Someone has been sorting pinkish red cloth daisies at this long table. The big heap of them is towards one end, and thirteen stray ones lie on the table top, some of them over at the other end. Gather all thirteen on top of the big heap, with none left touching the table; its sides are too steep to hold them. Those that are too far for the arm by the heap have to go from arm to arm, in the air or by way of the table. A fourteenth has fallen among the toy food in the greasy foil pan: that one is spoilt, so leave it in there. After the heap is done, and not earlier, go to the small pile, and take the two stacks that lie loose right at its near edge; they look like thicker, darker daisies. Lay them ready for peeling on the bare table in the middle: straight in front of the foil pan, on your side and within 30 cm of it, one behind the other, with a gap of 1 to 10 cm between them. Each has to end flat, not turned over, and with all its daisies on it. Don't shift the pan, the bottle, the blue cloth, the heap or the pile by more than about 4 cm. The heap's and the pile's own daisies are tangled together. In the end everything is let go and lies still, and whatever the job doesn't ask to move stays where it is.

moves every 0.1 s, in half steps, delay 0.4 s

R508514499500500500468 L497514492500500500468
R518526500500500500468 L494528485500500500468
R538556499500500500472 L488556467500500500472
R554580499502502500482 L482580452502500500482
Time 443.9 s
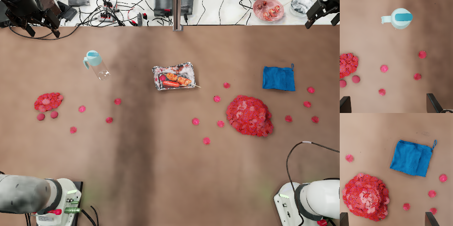C569 R628657385498600500599502513088e634603267 L390656381503600496599497489088e372600266

R576608496502502500492 L472608429504498499492
R588628492502504500500 L466624410
R595638487502506500500 L462636398506498501500
R595640485502508500500 L461640390506498501500
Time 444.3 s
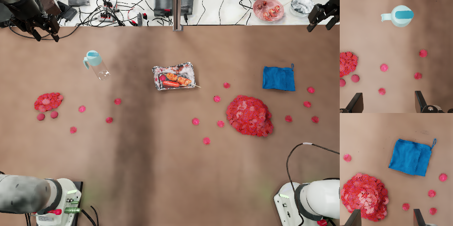C569 R631663386498600499599502511056e634603267 L390662380502600495599497490056e372600264

R593640486502508498500 L461640390508498501500
R591638488502508498500 L461640390508498501500
R592640492502510498500 L460640394508498501500
R592640494502510498500 L460638396508498501500
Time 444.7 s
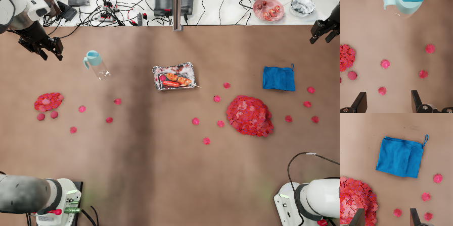C569 R643680386498600499600502507056e636603267 L386679371502600494600498492056e371599256

R592642494502510498500 L461638400508498501500
R590642494502510498500 L461638404508498503500
R584644497502508498500 L464638412508498503500
R580646497502508498500 L465640416508500503500
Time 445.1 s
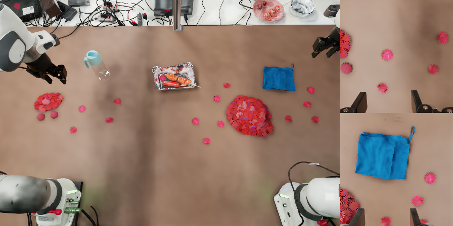C569 R657701385498600499600502500056e639604270 L381701358502600495600498495056e370599247

R573648500502506498500 L466642426508500503500
R569652501502506498500 L467646432508500503500
R553642503 L471638447504502503500
R543632504502502500500 L475630461
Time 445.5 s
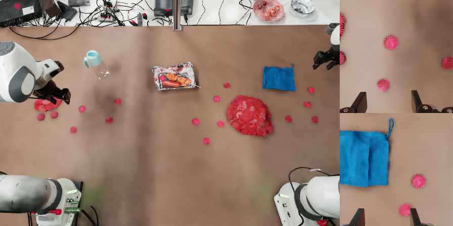C569 R670723383499600499600501493056e643608278 L377724345501600496600498498056e370600243

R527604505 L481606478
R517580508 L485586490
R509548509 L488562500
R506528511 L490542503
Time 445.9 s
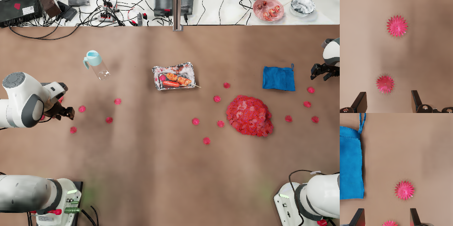C569 R680746383500600499599500488056e647614288 L374744335501600500600499500056e370599249

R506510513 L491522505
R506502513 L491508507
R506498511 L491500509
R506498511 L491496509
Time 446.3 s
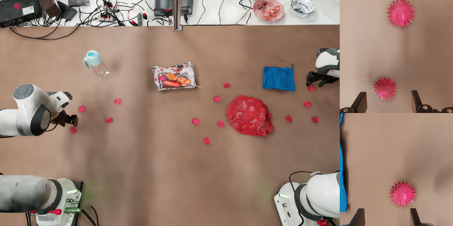C569 R682759382501600498599499488056e650619295 L373758332500600499600500500056e370600263

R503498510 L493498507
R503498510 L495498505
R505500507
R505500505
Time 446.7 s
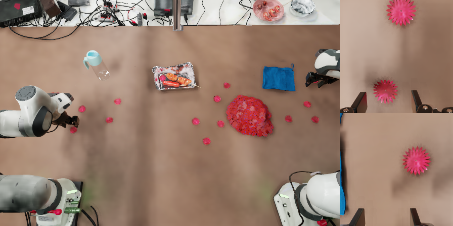C569 R682760382501600499599499488056e650620296 L372759333500600499600500499056e370600266

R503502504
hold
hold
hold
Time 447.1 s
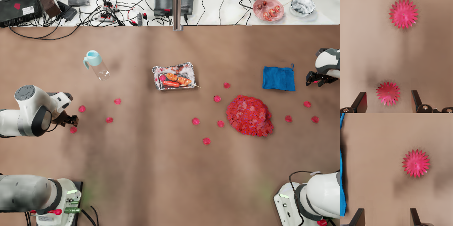C569 R683759383500600500599500488056e650620296 L372759333500600500600500498056e370600266

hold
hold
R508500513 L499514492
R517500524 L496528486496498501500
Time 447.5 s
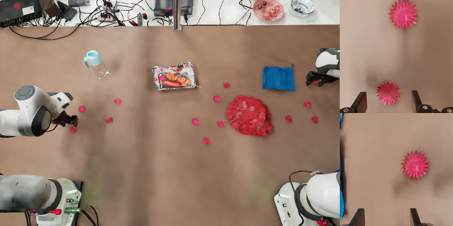C569 R683760383500600500599500489056e651620296 L372759333500600500600500498056e370600266

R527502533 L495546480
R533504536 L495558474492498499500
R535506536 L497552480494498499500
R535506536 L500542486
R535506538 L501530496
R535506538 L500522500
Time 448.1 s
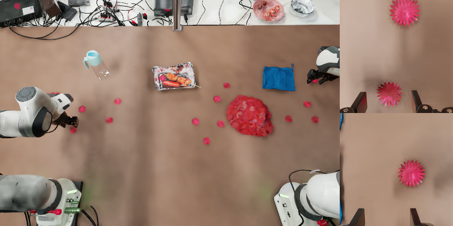C569 R685759387501600502599500489056e651622298 L371762332500600499600500498056e370601269

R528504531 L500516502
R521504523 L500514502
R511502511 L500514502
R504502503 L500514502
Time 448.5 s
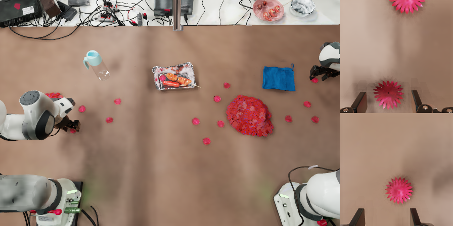C569 R691760393501600502599499489056e653626301 L371768330500600496600500498056e370603277

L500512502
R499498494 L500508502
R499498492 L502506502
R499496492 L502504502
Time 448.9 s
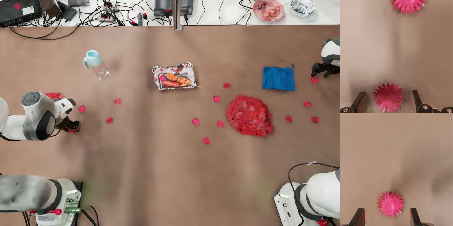C569 R694761397501600502599499489056e655629304 L371770330500600497600500498056e369604280

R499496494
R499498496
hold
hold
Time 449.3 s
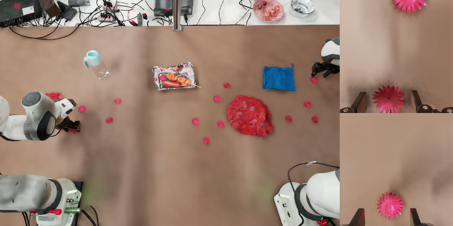C569 R694761397500600501599500489056e655630304 L371771330500600496600500498056e369605281

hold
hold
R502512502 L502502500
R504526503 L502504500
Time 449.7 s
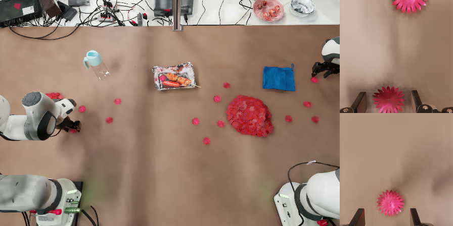C569 R694760396500600500599500489056e655630304 L371771330500600496600500498056e369605282

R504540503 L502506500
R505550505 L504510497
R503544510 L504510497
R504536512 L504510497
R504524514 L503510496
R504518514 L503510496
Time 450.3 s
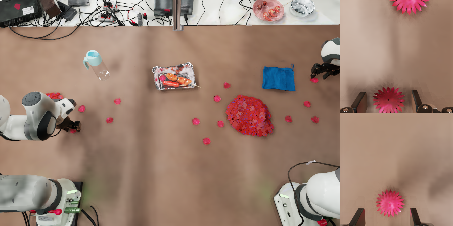C569 R694764395499600498599501489056e656631305 L371771330500600497600500498056e369605282

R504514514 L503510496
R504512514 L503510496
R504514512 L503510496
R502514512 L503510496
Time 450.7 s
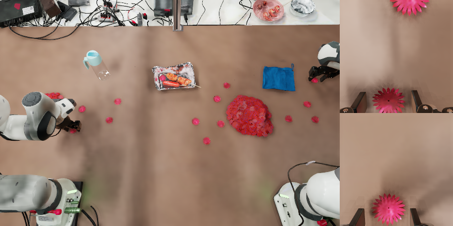C569 R694769395499600497599501489056e657634307 L371771330500600497600500498056e369605282

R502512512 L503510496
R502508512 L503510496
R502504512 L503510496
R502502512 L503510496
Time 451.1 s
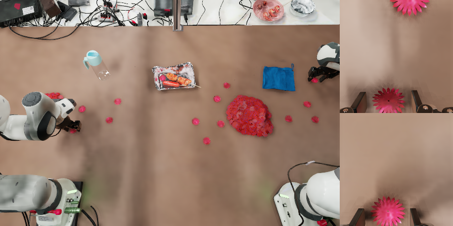C569 R694770395499600498599501489056e657635308 L371771330500600497600500498056e369605282

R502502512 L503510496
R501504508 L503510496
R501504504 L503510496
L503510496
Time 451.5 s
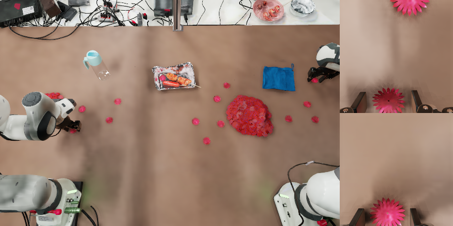C569 R694771396499600498599500489056e657636308 L371771330500600497600500498056e369605282

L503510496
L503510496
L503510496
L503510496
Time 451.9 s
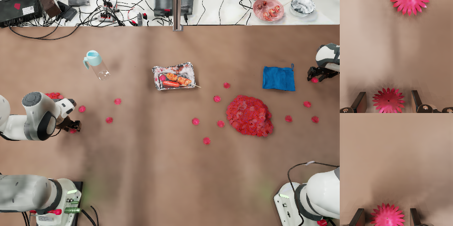C569 R695771397500600500599500489056e657636308 L371771330500600497600500498056e369605282

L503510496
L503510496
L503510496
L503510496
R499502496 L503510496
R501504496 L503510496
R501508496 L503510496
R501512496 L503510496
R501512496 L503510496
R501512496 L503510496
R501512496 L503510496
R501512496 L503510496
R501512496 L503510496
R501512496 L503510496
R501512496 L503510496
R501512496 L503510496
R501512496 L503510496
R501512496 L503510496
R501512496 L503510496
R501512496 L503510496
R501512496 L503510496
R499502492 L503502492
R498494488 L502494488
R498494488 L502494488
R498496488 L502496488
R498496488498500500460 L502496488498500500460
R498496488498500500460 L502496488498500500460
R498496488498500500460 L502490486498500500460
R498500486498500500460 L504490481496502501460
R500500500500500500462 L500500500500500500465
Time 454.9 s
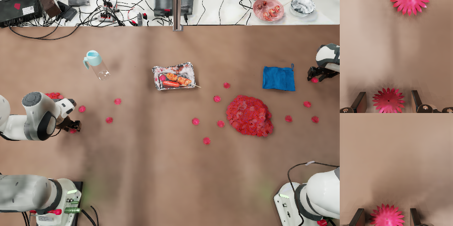C569 R695771397500600500599500489054e657636308 L371771330500600497600500499054e369605282

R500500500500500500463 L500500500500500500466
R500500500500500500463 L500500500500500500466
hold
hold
